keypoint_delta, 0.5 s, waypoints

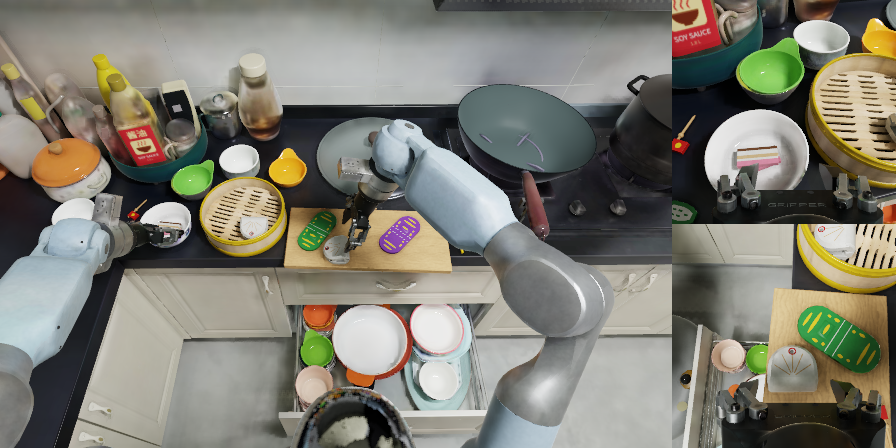R 22 797 527, -31 95 -1, -5 0 100, 80. L -406 812 558, 14 76 63, 98 0 -22, 67. Camera 891, 0 82 58, 100 0 0

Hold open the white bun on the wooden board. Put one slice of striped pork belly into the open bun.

R500500500500500500500500500 L473499501483499513489499496
